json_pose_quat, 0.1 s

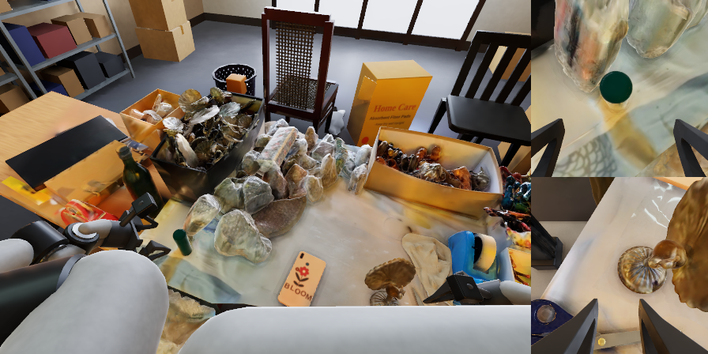R 250 -288 96, 4 69 -73, 100 -3 3, 32. L 417 333 120, 37 -55 -75, -82 -57 1, 89. Base. Camera 65 61 695, 70 1 -72, 0 -100 -1
{"right": {"position": [0.250, -0.288, 0.096], "rotation": [0.247, -0.663, -0.651, -0.275], "gripper": 0.032}, "left": {"position": [0.417, 0.333, 0.120], "rotation": [0.167, 0.829, -0.434, 0.312], "gripper": 0.089}, "base": [0.000, 0.000, 0.000]}

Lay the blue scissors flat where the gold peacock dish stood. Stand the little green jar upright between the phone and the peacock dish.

{"right": {"position": [0.250, -0.293, 0.100], "rotation": [0.236, -0.623, -0.707, -0.239], "gripper": 0.034}, "left": {"gripper": 0.090}}
